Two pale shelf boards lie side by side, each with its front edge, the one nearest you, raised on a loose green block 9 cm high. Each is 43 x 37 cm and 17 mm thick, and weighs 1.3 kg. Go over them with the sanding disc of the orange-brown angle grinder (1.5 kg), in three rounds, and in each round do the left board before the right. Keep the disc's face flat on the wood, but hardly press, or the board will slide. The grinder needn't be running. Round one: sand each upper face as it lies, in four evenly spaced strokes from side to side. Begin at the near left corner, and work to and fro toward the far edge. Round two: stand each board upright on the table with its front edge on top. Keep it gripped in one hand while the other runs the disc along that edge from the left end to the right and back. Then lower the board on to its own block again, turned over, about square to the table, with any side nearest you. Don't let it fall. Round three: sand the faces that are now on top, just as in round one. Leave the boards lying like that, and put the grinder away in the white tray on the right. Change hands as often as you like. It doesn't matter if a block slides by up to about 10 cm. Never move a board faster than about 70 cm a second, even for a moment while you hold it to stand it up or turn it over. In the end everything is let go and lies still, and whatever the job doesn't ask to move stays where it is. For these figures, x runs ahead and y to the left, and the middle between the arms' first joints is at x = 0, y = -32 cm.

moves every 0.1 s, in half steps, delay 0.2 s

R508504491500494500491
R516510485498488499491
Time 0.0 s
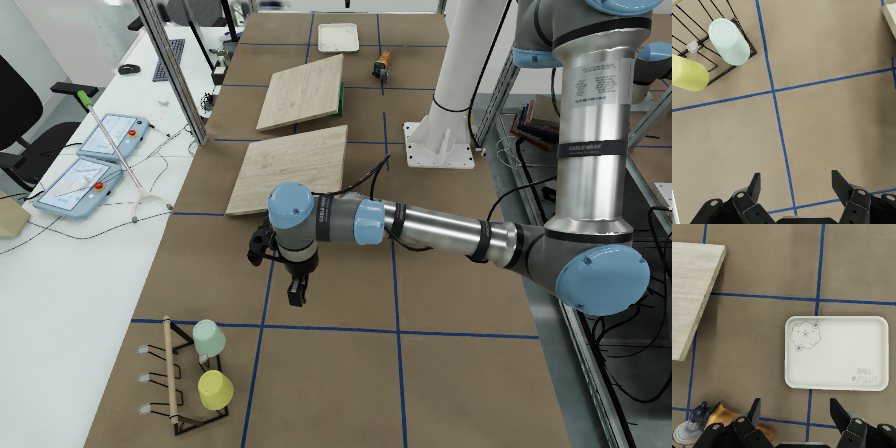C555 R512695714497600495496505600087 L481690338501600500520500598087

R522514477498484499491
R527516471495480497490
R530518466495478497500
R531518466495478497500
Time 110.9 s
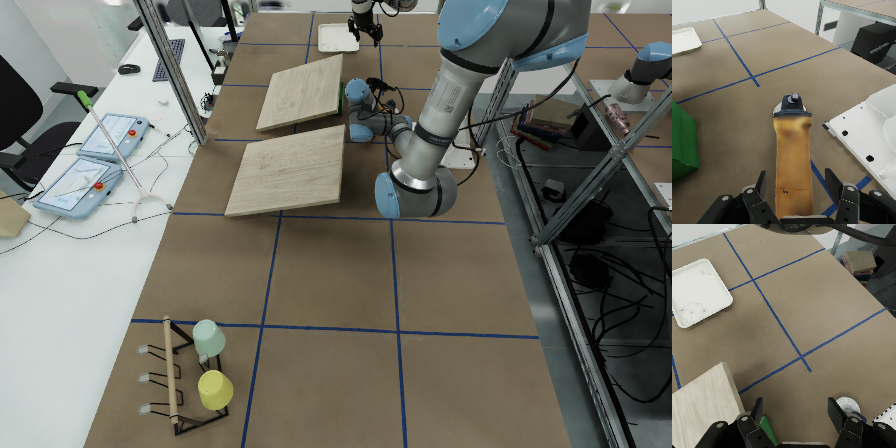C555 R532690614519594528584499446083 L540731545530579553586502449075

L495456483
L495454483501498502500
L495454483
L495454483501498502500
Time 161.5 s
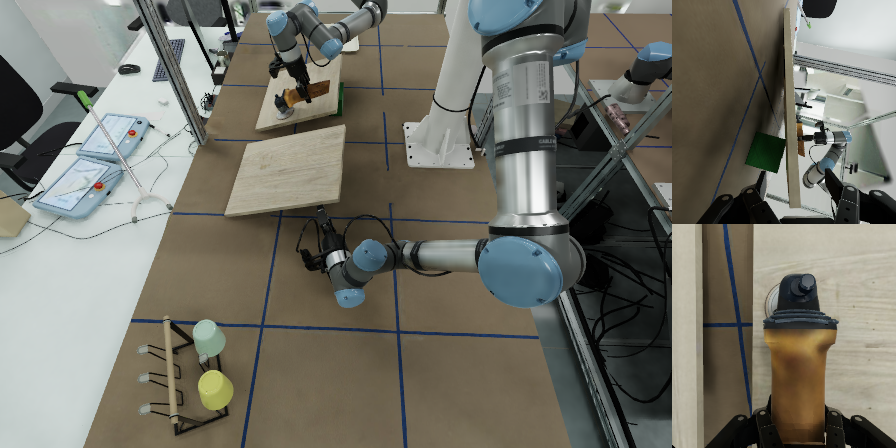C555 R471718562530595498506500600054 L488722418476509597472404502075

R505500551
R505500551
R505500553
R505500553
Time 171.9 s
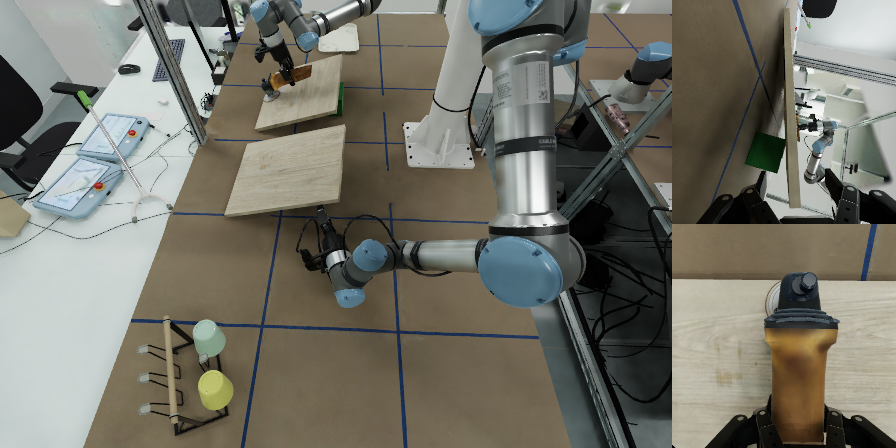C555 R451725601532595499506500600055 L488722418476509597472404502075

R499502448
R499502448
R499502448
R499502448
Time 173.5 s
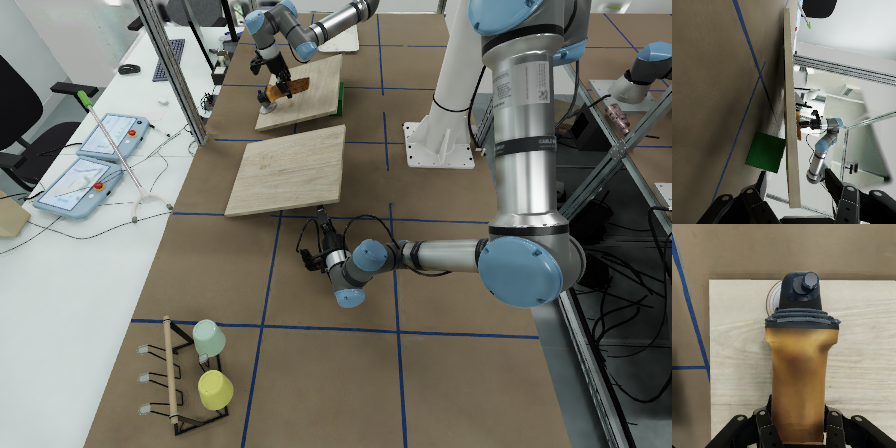C555 R449725578532595499506499600055 L488722418476509597472404502075

R499502448
R498502446
R500502446
R500502446
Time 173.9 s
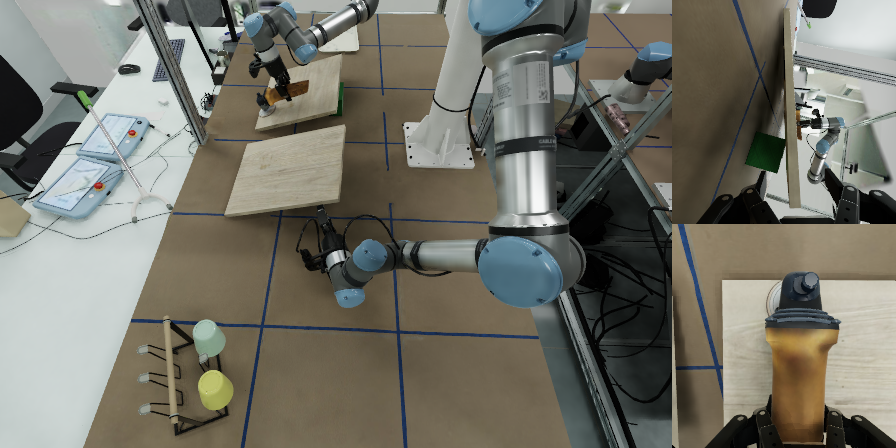C555 R449725573532595499506499600055 L488722418476509597472404502075

R500502452
R500500452
R500500452
R500500450
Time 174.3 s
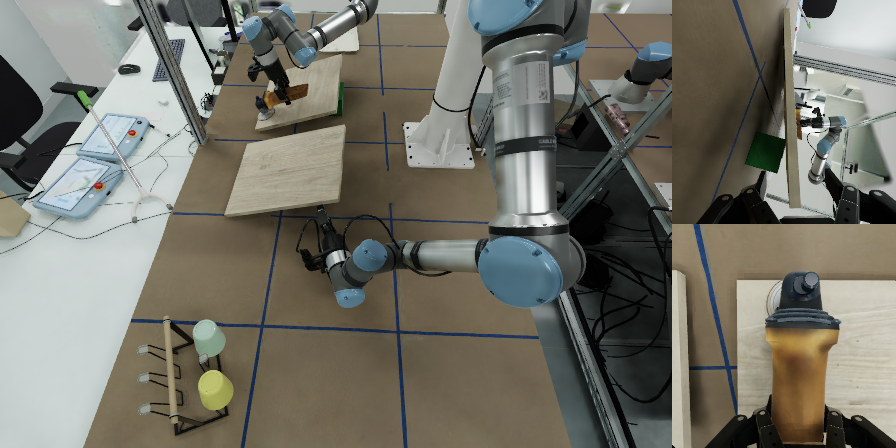C555 R448725567532595499506499600055 L488722418476509597472404502075

R501502448
R500502446
R500502446
R500502446499498498490
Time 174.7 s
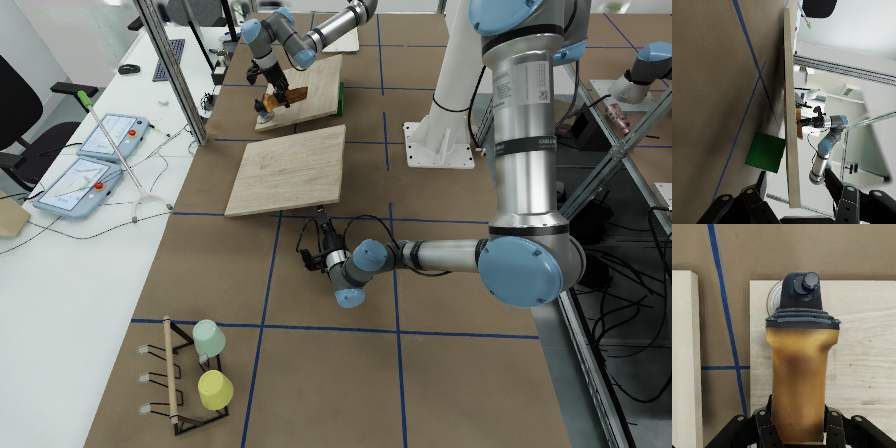C555 R448725562532595499506499600055 L488722418476509597472404502075

R500500452
R500500465499498504490
R497498476500500513490
R495496485501500523490
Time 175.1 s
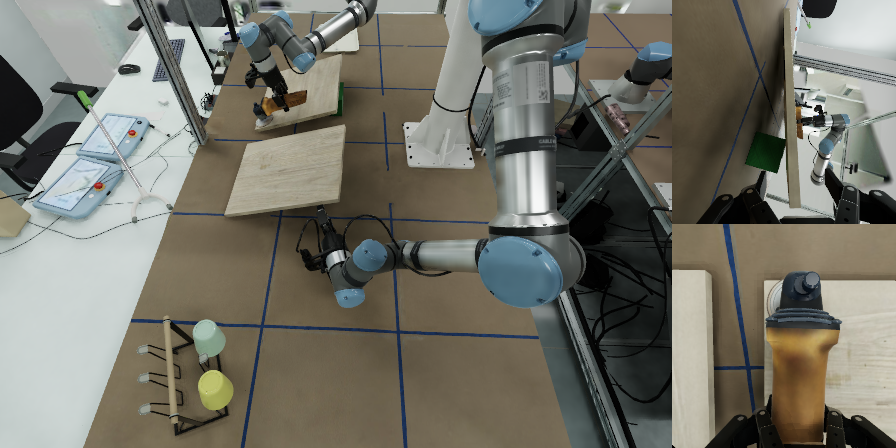C555 R448725556532595499506499600055 L488722418476509597472404502075

R491494492502500533490
R489494499502500541490
R485492500502500549490
R485490500503500553490
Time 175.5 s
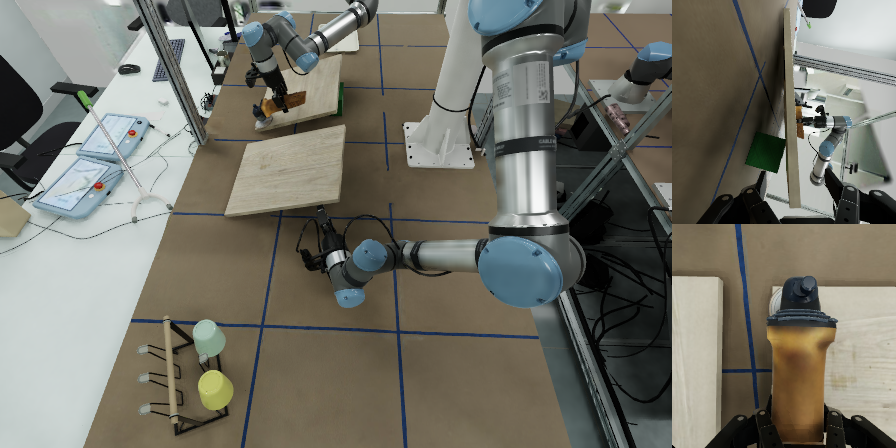C555 R447724555523597499506500600055 L488722418476509597472404502075

R484490501504500555490
R485490500503502553490
R485490500502502549490
R487490500502502541490
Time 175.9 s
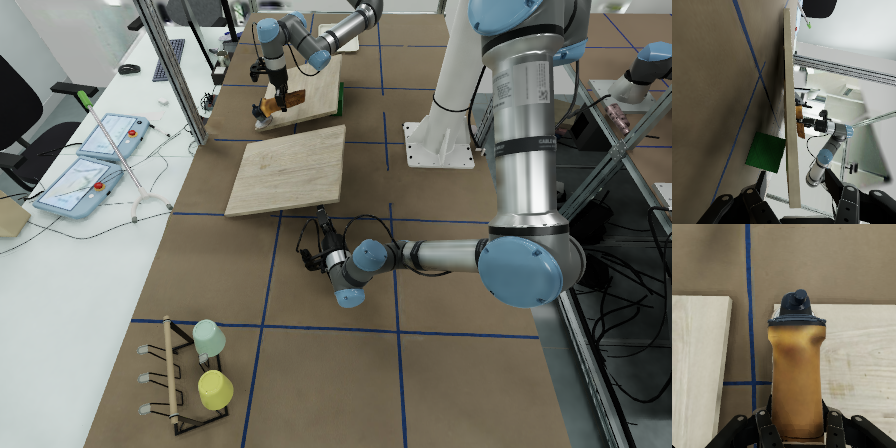C555 R444723555501600501506499600055 L488722418476509597472404502075

R489490499502500535490
R491488498501500525490
R491484498501500518490
R494482500500500513490
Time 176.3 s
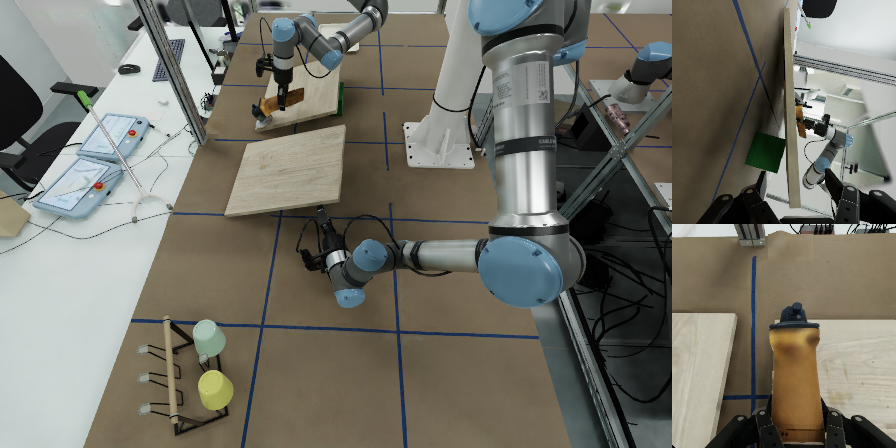C555 R443722555484599502506499600055 L488722418476509597472404502075

R492478500500500506490
R492476500
R492474500
R492470500499500504490
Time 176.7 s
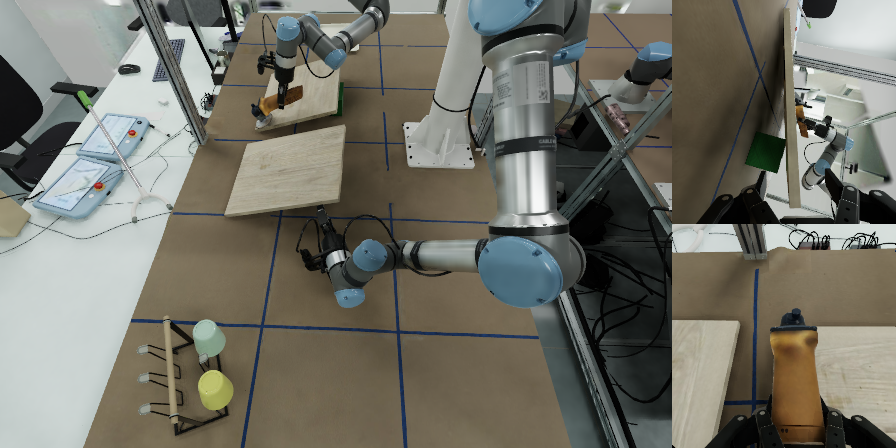C555 R442720555480598502506500600055 L488722418476509597472404502075

R495464497500500508490
R503454495500500515490
R508446498502500520490
R515444500501500525490
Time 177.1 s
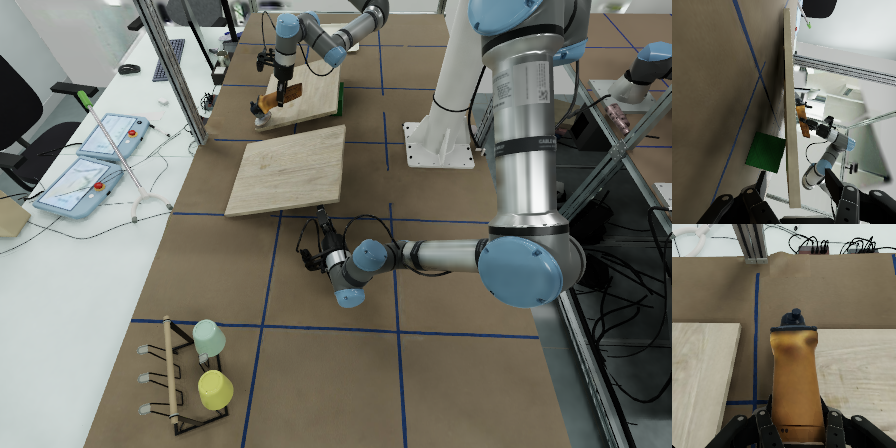C555 R441716555478598502506500600055 L488722418476509597472404502075

R520442498501500525490
R516454499502500520490
R513468500500500515490
R508482500500500508490
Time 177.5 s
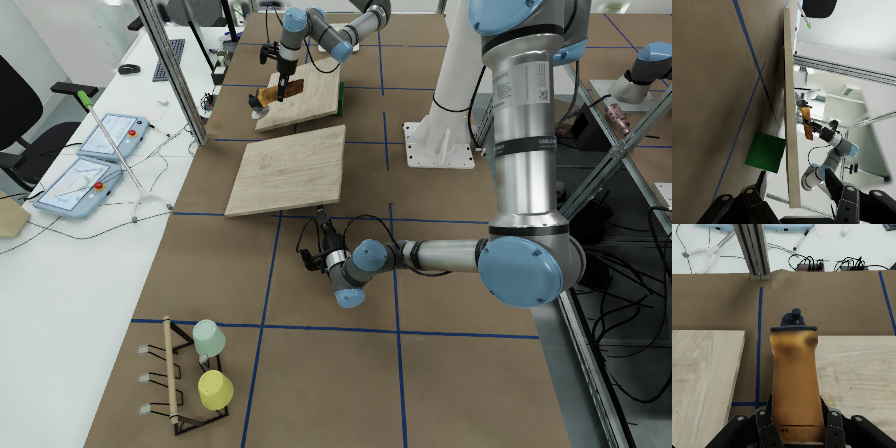C555 R442710555469595502507500600055 L488722418476509597472404502075

R504492501
R502496499
hold
hold
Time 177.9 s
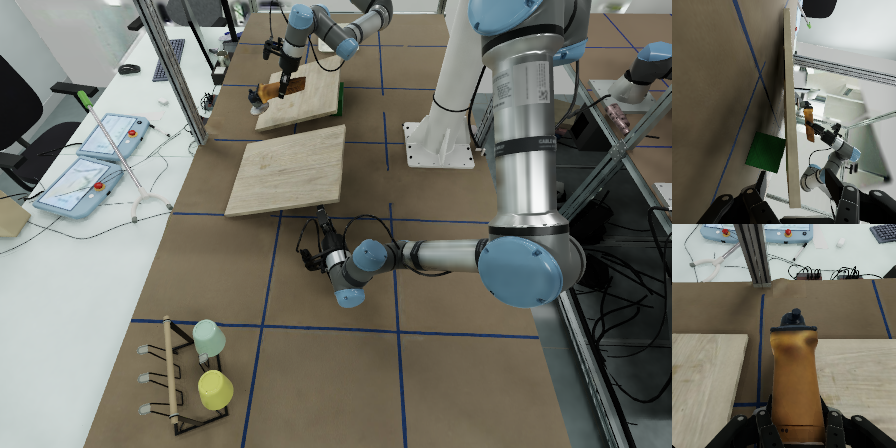C555 R443707555466594502507500600055 L488722418476509597472404502075

hold
hold
hold
hold
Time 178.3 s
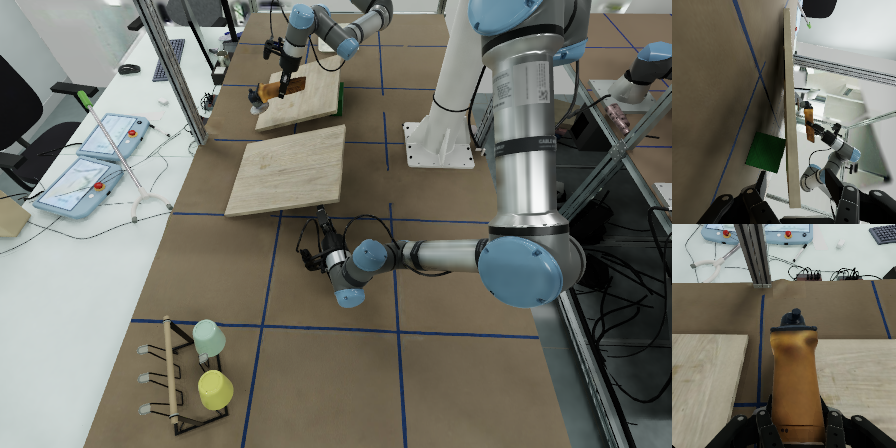C555 R443707555466594502507500600055 L488722418476509597472404502075

L495500512500502500482
L492502523500500500482
L489502534500500500482
L489502533
L490502536
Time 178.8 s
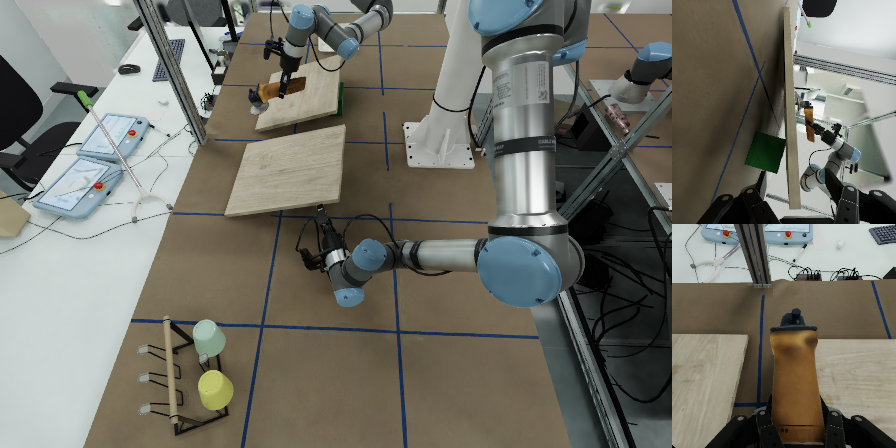C555 R443707555466594502507500600055 L487722420476509597472404502060

L490502536
L490502536
L490502536
L491502534
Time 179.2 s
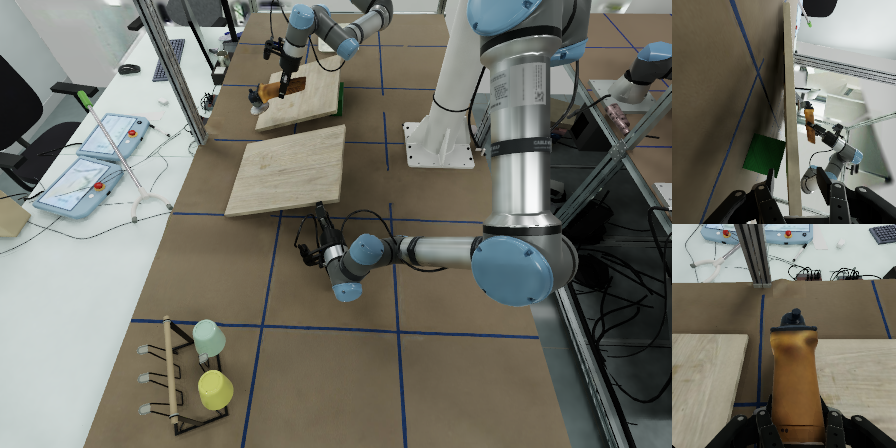C555 R443708555466594502507500600055 L486722424476509597472404502056

L491502532
L492502530
L493502527
L495502526
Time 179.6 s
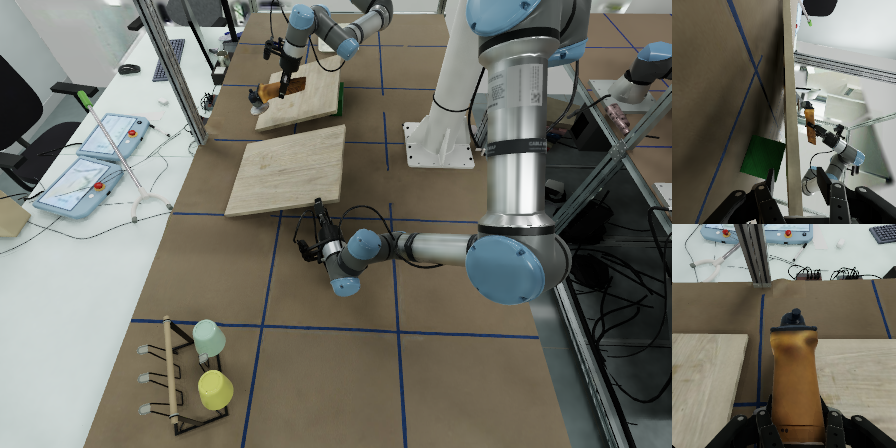C555 R443708555466594503507500600055 L485722427476509597472404502056

L495502525
L496500522
L496500520
L497500518
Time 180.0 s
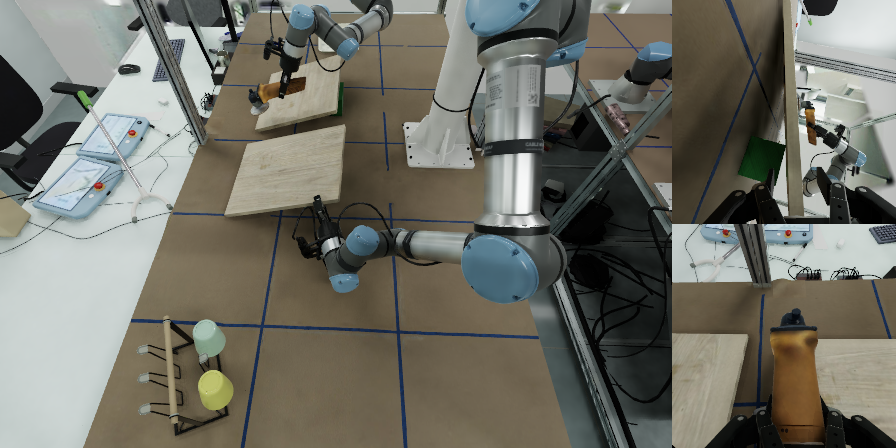C555 R443708555466594503507500600055 L484723430476509597472404502056

L498500513
L498500513500500500483
L497502511500500500483
L497502511500500500483
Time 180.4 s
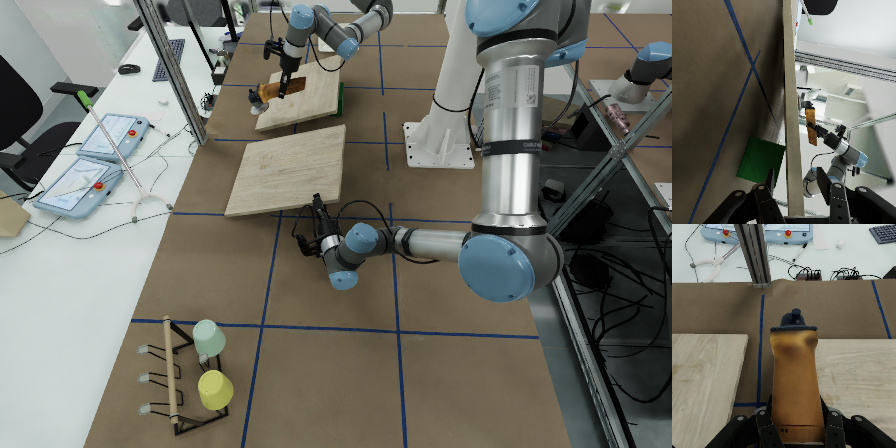C555 R443707555466594502507500600055 L484723432476509597472404502056

L497502511
L497500511
L499500511
L499500511
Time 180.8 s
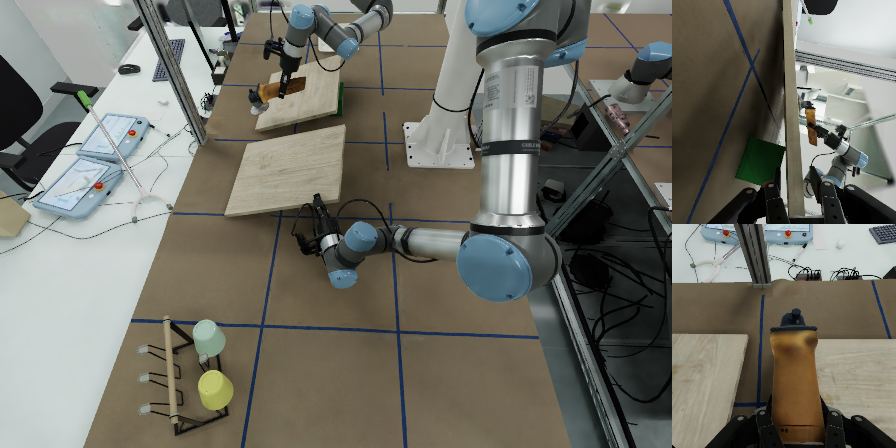C555 R443707555466594502507500600055 L483723433476509597472404502040

L499500511
L499500511
L497500511
L497500511
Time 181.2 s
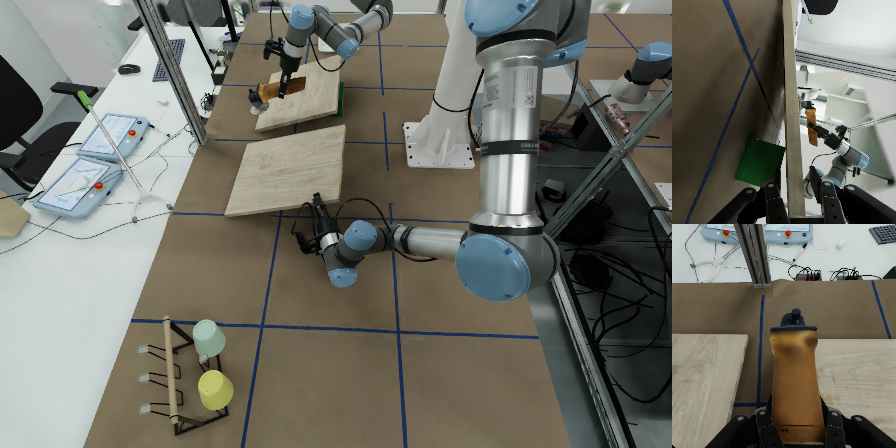C555 R443707555466594503507500600055 L483723434476509597472404502040

L497502511
L499502511
L500500508
L500500506
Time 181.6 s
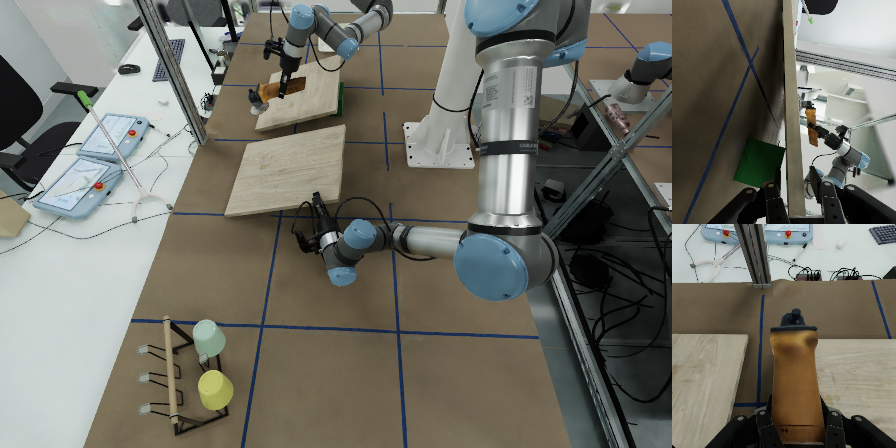C555 R443707555466594502507500600055 L483723435476509597472404502040

L499500504500500500460
L499500504501500502460
L501500502501500502460
hold
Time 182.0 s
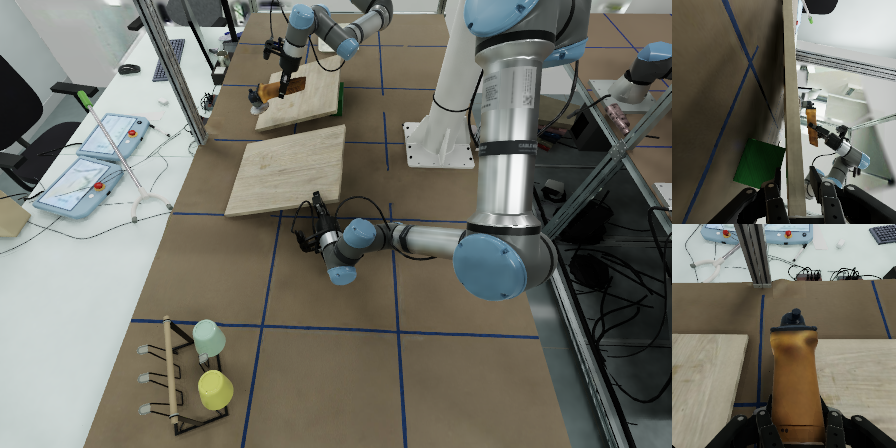C555 R443707555466594502507500600055 L483723435476509597472404502039

L500500500500500500476
L500500500500500500481
L500498500500500500481
L500498500500500500481
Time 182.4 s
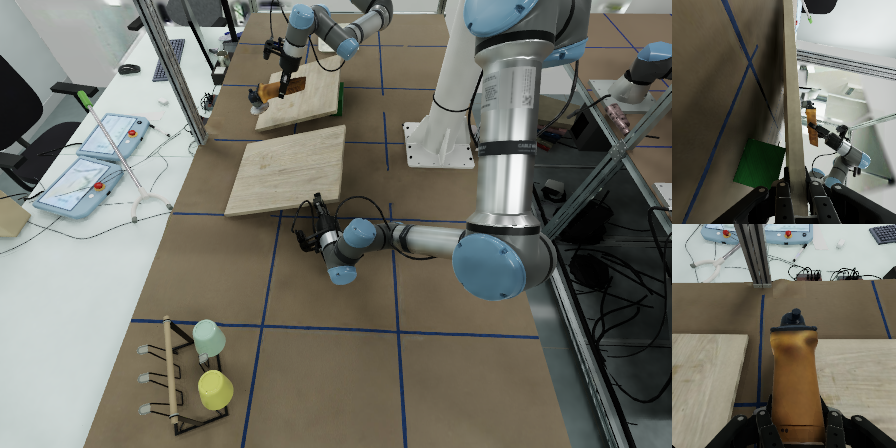C555 R443707555466594502506500600055 L483723436476509597473404502018

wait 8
R514480504 L498488501499500496490
R526458509500498500490 L494476502498500492490
R548422515500496500490 L490452507495498485490
R565392522500494500490 L486432510494498479490
R577364521501490502490 L479408519493496471490
R583346519499486502490 L473388523493494464490
R583334511499480504490 L467374529494492458490
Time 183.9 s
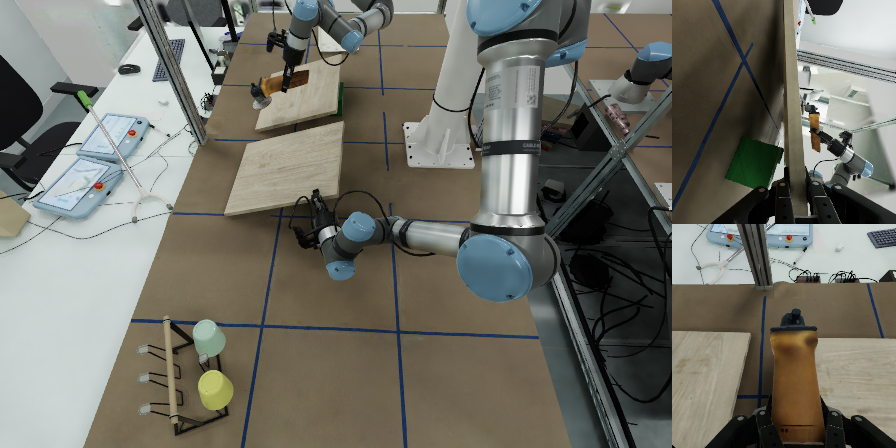C555 R449697556465594501505500600055 L481717437476512596466406504018

R563370508499484502490 L472400525496492466490
R561366501499480504490 L468394526495492464490
R558360491499476504490 L464392532497490461490
R558342478498470507490 L455382537498488457490
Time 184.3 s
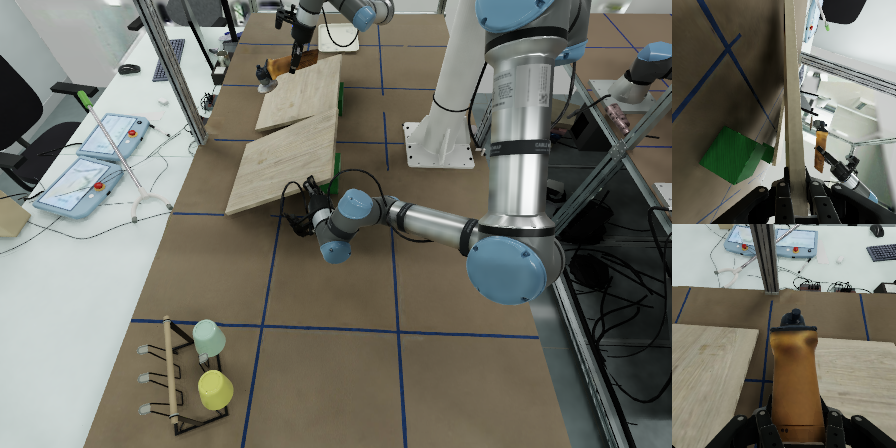C555 R458679557464593499497501600055 L478703440475519595452412505018

R557328468496462507490 L447376539498486452490
R544366472498470507490 L457404532499488463490
R540362467496466507490 L453404533499488461490
R538356459496464507490 L452406533501486460490
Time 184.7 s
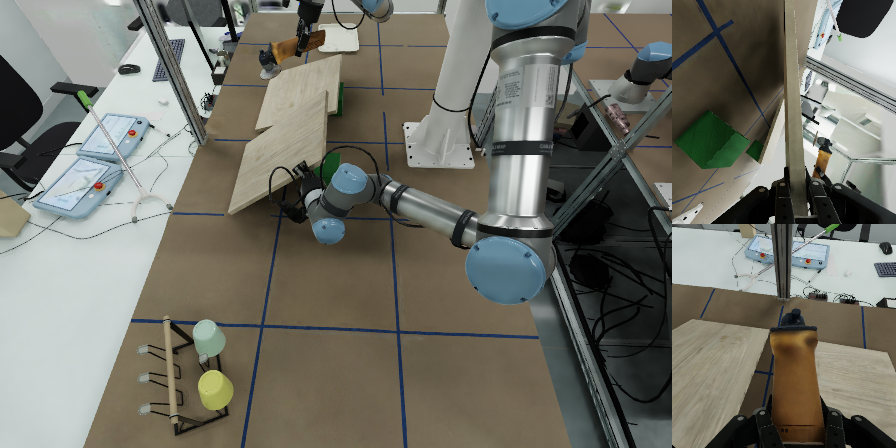C555 R465660554462592493485501599055 L472690444474524594437422503018

R539342449497458509490 L444402536502484458490
R533362450496462507490 L450418529501486462490
R526390455498468507490 L459436525502488470490
R518420461497476505490 L468452518501490477490
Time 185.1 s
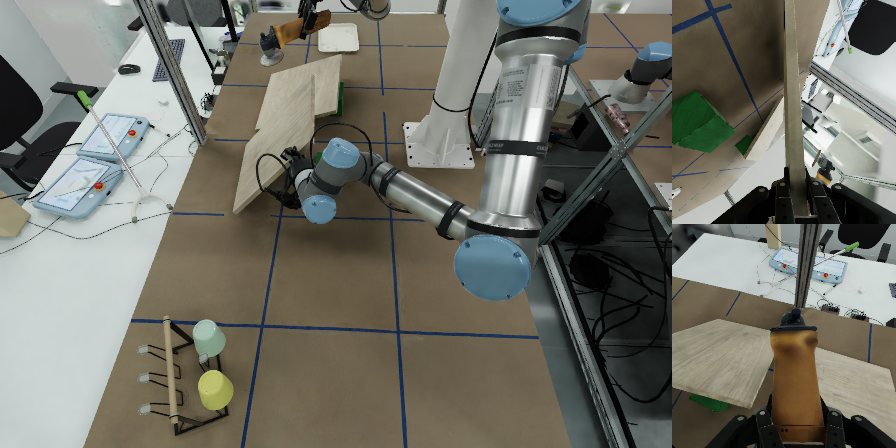C555 R469643549461591485470502595055 L466679447473529592425434499018

R512440465499482504490 L475464514501492483490
R509450468499484502490 L479470513502494485490
R507456469499486502490 L480474510500494487490
R505458469499486502490 L480474510500494487490
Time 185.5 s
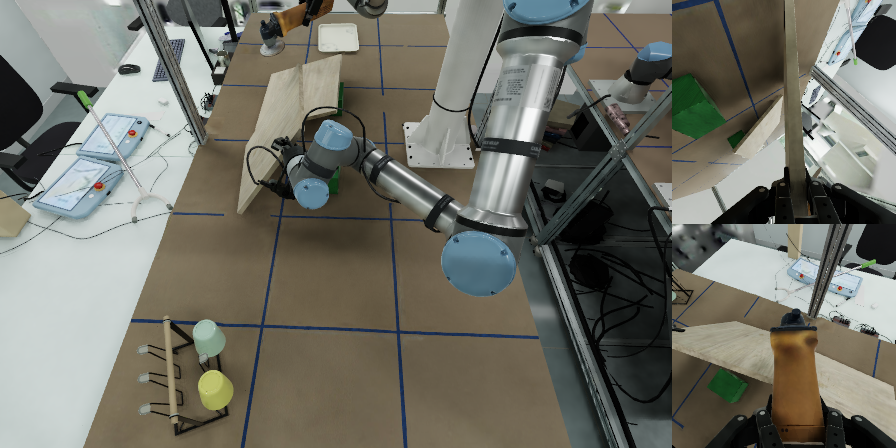C555 R471634545460590481460502592055 L463674449472531591419441495018

R506460471499488502490 L480476510500494487490
R503468476499490502490 L484480509502496491490
R502472472499490502490 L484480509502496491490
R499476469501490502490 L482480510502496491490
